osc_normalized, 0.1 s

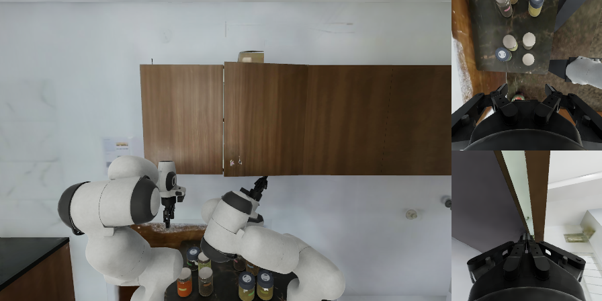R 457 -250 627, 24 -52 82, -97 -21 15, 1. L 334 285 413, 2 -1 -100, -100 -3 -2, 85. Camera -577 21 919, 99 -3 -14, -3 -100 0

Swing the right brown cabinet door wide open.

[-0.073, -0.009, 0.010, -0.012, -0.023, -0.044, 0.99, 0.000, 0.000, 0.000, 0.000, 0.000, 0.000, -1.00]
